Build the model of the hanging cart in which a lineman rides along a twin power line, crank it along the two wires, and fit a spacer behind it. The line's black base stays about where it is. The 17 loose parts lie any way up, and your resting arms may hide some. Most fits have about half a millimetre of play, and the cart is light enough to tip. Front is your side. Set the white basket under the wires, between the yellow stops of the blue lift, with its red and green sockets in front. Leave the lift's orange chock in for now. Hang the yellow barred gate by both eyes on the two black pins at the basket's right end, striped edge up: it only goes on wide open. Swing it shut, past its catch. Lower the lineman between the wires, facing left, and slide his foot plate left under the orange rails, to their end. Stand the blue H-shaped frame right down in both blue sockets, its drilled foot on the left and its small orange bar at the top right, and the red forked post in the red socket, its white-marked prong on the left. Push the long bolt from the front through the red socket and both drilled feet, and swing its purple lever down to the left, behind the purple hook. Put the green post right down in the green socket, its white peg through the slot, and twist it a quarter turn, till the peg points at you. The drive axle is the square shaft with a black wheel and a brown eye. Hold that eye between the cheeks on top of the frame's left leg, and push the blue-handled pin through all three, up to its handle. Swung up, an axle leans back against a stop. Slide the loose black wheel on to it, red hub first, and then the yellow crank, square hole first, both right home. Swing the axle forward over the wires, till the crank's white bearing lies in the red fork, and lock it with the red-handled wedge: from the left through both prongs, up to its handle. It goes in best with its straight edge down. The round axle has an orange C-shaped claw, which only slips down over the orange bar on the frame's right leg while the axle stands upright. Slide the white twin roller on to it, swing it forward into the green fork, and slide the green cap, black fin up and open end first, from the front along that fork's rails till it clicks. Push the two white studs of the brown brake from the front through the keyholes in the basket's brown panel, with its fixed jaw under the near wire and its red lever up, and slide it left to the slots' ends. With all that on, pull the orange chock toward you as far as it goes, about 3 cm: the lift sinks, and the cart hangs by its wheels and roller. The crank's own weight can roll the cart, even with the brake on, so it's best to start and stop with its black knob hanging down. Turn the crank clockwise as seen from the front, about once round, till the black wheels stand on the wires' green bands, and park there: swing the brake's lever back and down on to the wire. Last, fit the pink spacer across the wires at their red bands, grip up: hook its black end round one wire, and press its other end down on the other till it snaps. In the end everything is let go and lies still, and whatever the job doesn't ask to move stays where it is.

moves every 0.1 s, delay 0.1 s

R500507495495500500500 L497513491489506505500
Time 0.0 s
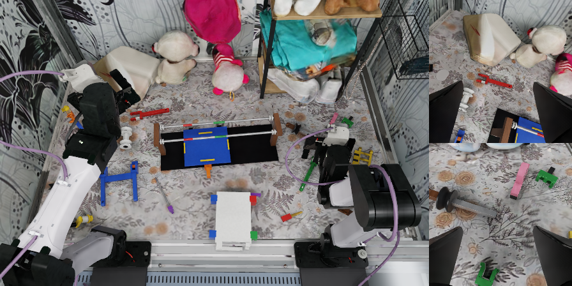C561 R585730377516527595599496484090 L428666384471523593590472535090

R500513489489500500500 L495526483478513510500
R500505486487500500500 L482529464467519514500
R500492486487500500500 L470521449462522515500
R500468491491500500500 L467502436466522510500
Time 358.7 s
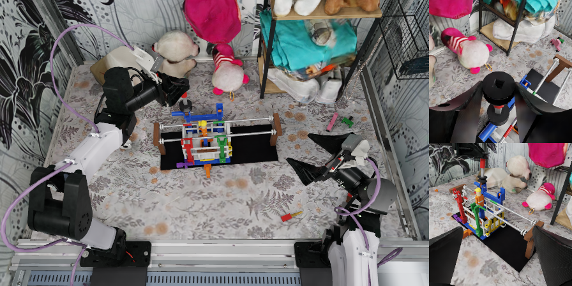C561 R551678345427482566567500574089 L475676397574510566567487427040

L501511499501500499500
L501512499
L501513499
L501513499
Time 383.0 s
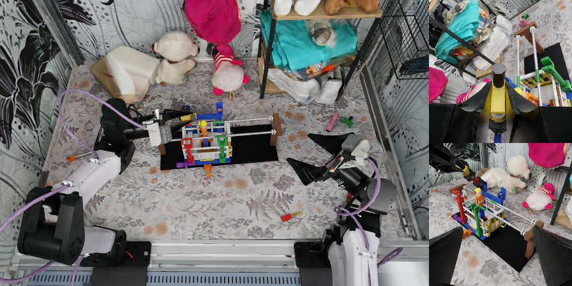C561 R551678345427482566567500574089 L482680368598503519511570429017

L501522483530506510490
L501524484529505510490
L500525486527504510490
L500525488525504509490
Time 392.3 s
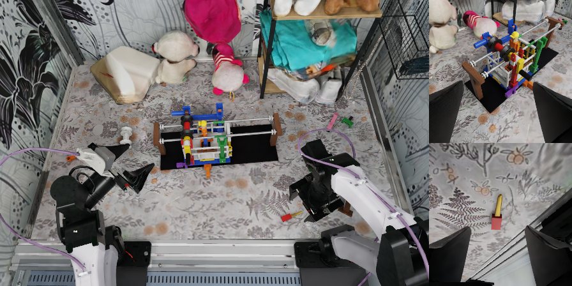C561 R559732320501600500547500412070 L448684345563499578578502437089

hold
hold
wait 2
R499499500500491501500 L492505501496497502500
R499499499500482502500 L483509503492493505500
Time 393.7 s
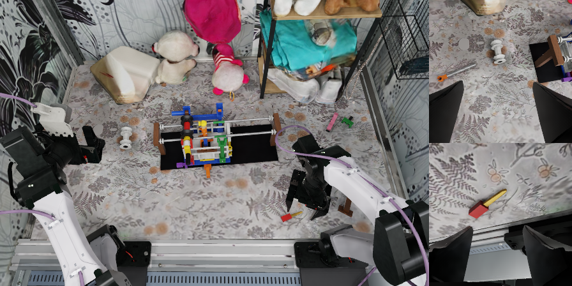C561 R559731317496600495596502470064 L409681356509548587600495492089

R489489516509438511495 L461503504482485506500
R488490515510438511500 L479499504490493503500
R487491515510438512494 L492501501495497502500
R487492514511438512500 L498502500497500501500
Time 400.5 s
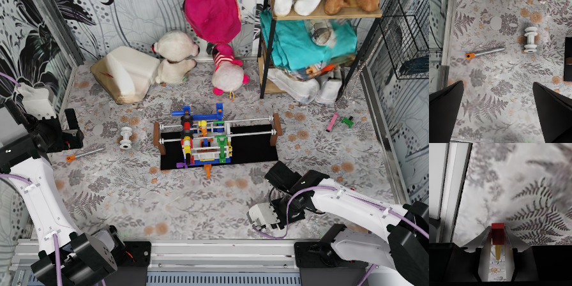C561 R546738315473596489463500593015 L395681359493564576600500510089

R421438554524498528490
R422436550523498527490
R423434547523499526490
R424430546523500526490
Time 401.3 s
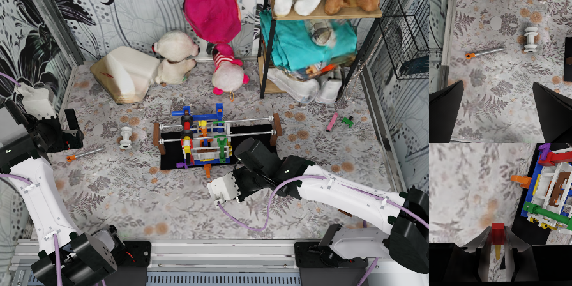C561 R508712337438577518468454583015 L395681359493564576600500510089

R430413550529511527490
R432411551530514527490
R433409551530517528490
R434408554533521529490
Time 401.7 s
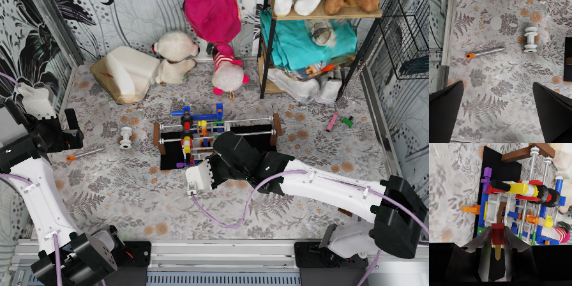C561 R489698347429561536481434573015 L395681359493564576600500510089

R435406555536525530490
R440418553539530526490
R446428549542535522490
R458450538541536515490
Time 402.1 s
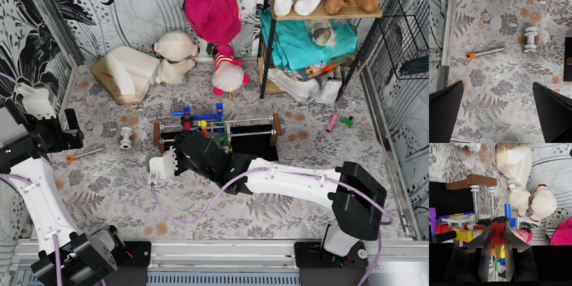C561 R468688359430537561502415553015 L395681359493564576600500510089

R470468528539537509490
R485483517533535504490
R493490509529533500490
R500491502524528499490
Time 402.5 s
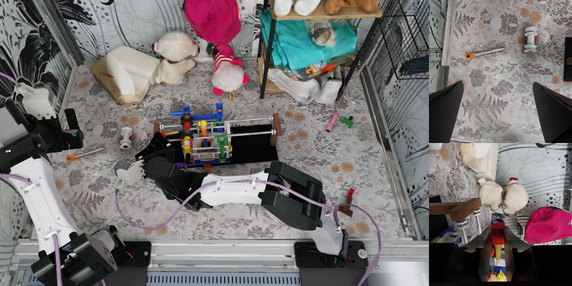C561 R454697364449517584506403523015 L395681359493564576600500510089

R503491498520524499490
R502489496515517500490
R499488496511512501490
R498482498508509504490
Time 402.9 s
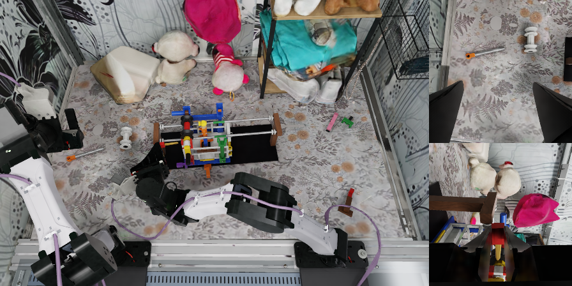C561 R452707362464508593495400507015 L395681359493564576600500510089

R498477499506507506490
R498472501505506508490
R499471501504505509490
R498470502504504509490
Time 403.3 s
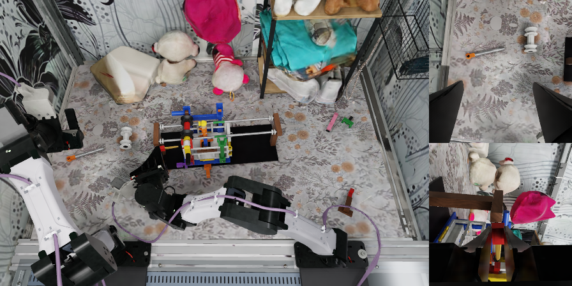C561 R452710361468506594492400504015 L395681359493564576600500510089

R498472502504504509490
R498473502504503508490
R498473502504503508490
R499476501503503508490
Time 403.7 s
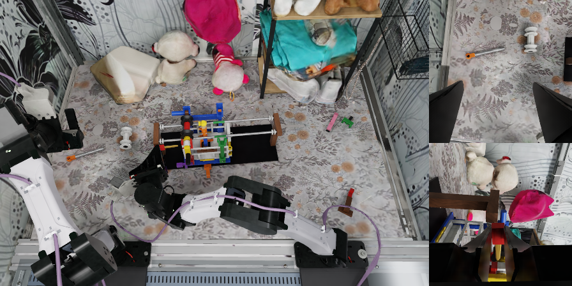C561 R452708362469504595494400502015 L395681359493564576600500510089

R500483501502502506490
R501491500501501503490
R500496500
hold
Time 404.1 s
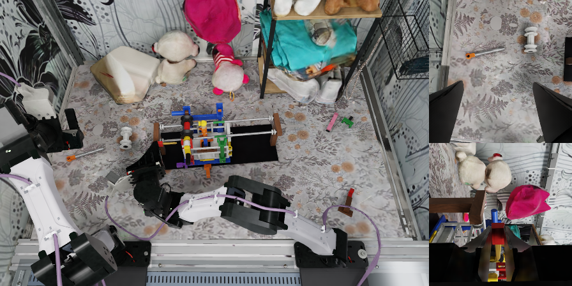C561 R452703362471500596500400500015 L395681359493564576600500510089

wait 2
R501498500
R503498501500501500490
R506497501
R509496501
R510496501
R510496501500502501490
R510495500
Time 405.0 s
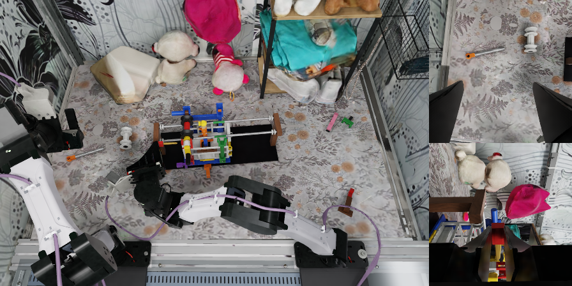C561 R452703362471500596499400500015 L395681359493564576600500510089

R508494500
R508494500
R507494501
R507494501
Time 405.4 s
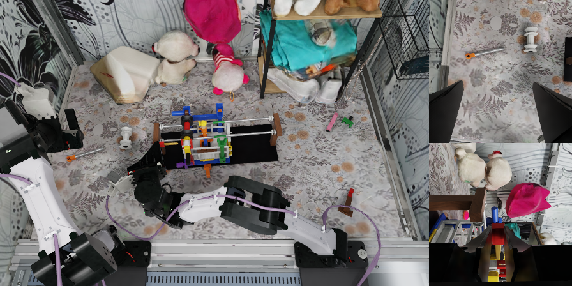C561 R453703362472500596500400500015 L395681359493564576600500510089

R506494500
R504493500
R502494499
R501497500
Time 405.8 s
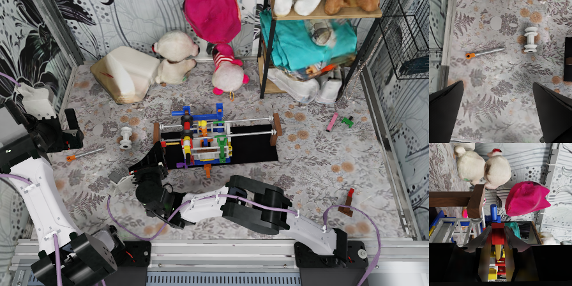C561 R454702362472500596500400500015 L395681359493564576600500510089

hold
R500504500
R500504500
R499503500
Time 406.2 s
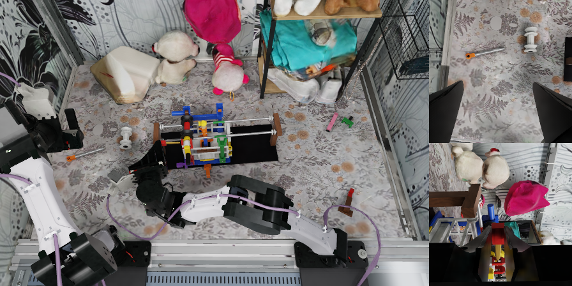C561 R454701362473499596501400500015 L395681359493564576600500510089

R499503500
R499503500
R499503500
R499502500
R500502500
R500502500
R500502501
R501502503
R503502503
R504502502
R506502502
R506500502
R506496503
R506492503
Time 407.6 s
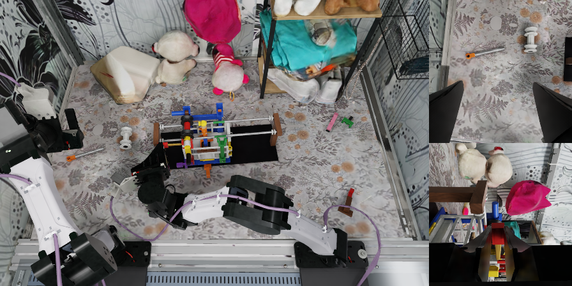C561 R456704361473501596497400500015 L395681359493564576600500510089

R506490503500499503490
R507489504501500504490
R507488504501500504490
R508489505501501504490
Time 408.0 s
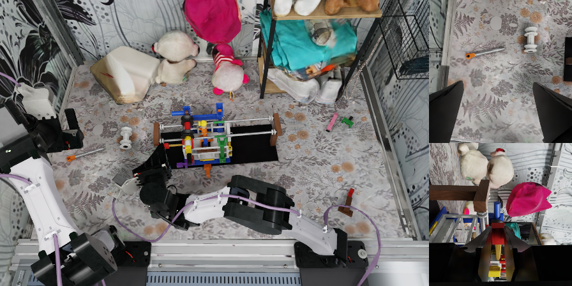C561 R456705361471502596497400501015 L395681359493564576600500510089

R508489505501502503490
R508489505501502503490
R508489505501503503490
R507489505501503503490
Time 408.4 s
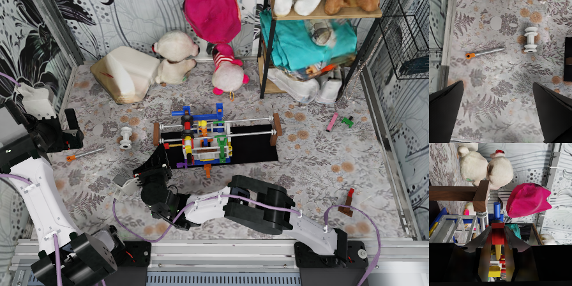C561 R456705361469501595498400501015 L395681359493564576600500510089

R507490505500503503490
R507491505500503502490
R506494505500503501490
R504499503
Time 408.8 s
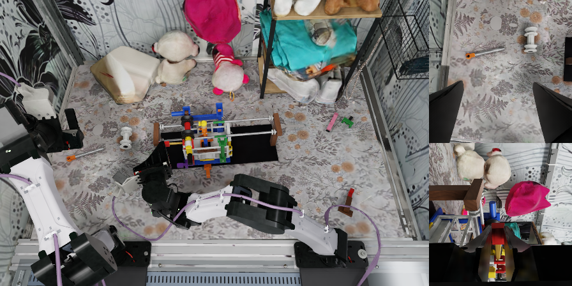C561 R457701362471500596500400500015 L395681359493564576600500510089

R498505499
R495505497
R495505497
R495505497
R496504497
R496504497
R496504498
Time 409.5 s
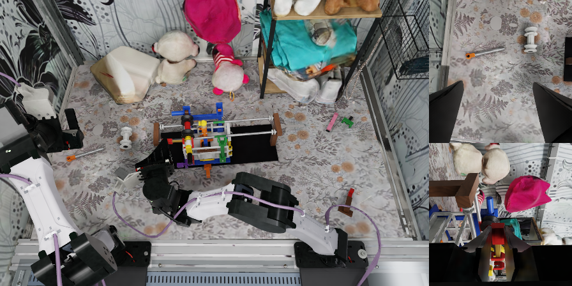C561 R459701363474500596501400500015 L395681359493564576600500510089

R496504498
R497503499
R498503499
R498503500
R498503500
R499503500
R499503500
R499503500
R499503500
R499503500
R499502500
R499502500
R499502500
R499503499
R499504499
R502504500
R506503501500500501490
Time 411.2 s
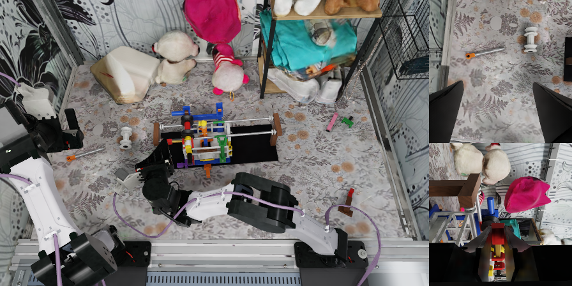C561 R459701363473500596499400500015 L395681359493564576600500510089

R508503501
R510503500
R512500500
R514500500500501503490
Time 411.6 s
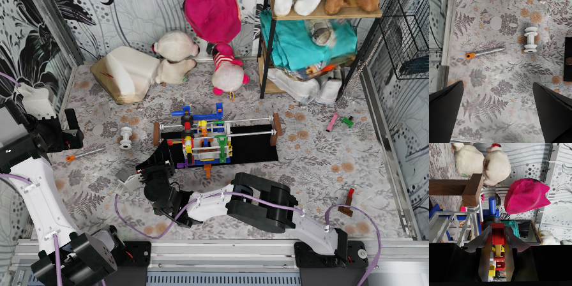C561 R459702363472500596498400499015 L395681359493564576600500510089

R516500500499502503490
R517500501499502503490
R518501502498503503490
R517500502498504503490
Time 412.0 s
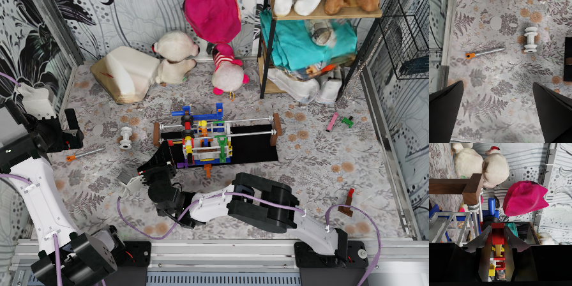C561 R459702362469499595497400498015 L395681359493564576600500510089

R516501503498504503490
R515501503498505504490
R515500503498505504490
R515501503498505503490
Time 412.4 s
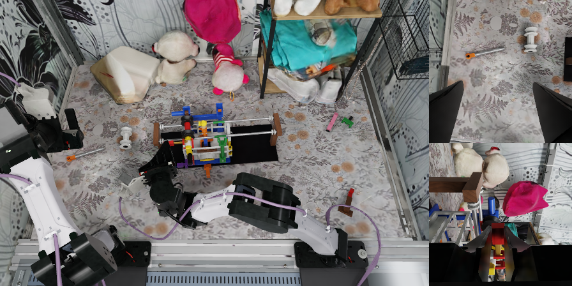C561 R460702362468499595497400498015 L395681359493564576600500510089

R515501503498505503490
R514501504498505503490
R512501504498505503490
R509501504499504502490
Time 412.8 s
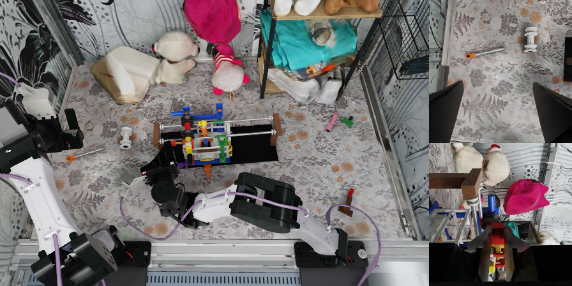C561 R462702362469499595499400499015 L395681359493564576600500510089

R505502502
R502502501
R500502501
R500502500
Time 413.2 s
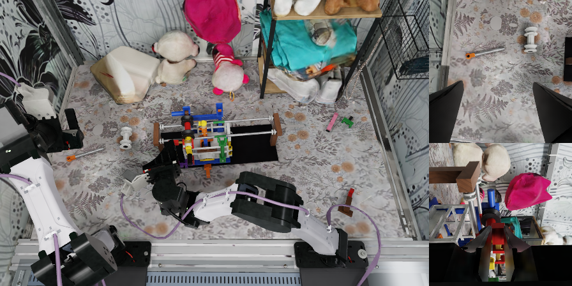C561 R464702362472499596501400500015 L395681359493564576600500510089

R500502500
R499502500
R499502500
R499502500
R499502500
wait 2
R501502500
R502501500
R504501500500499500490
R506501500
R508501500
R507501500
R505501500
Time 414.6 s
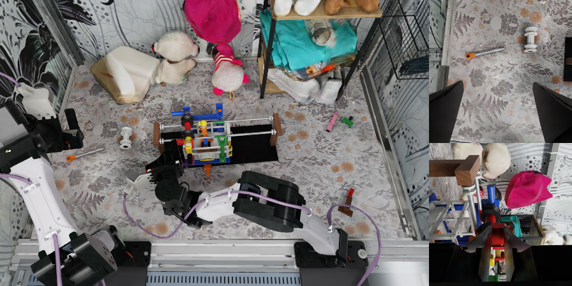C561 R466702363473500596500400500015 L395681359493564576600500510089

R503501500
R503501500
R503501501
R503501501
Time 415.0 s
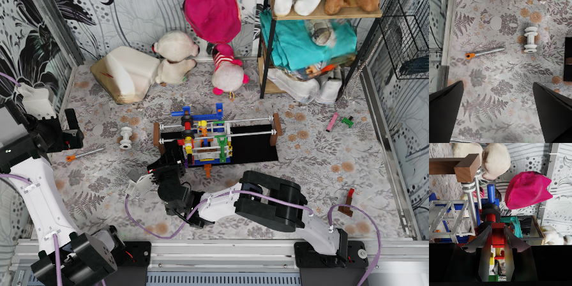C561 R466702362471499596501400500015 L395681359493564576600500510089

R503501501
R503502501
R503502501
R502502501
R502502501
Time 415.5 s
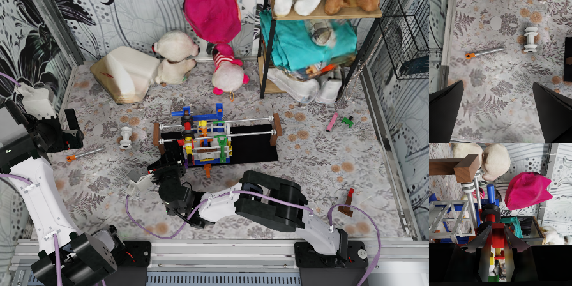C561 R466702362470499596501400499015 L395681359493564576600500510089

R502502501
R502502501
R502502501
R502502501
R502502501
R502502501499502500527
R502502501499502500527
R502501501499502499525
R493494498
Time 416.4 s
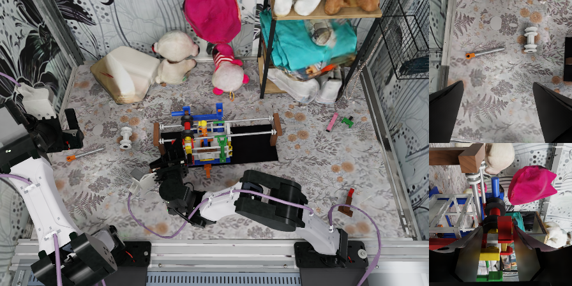C561 R469704363475501597501400501040 L395681359493564576600500510089

R492491497502497501500
R492491497502497501500
R492491497502497501500
R492491494502497501500 L497506502496508506500
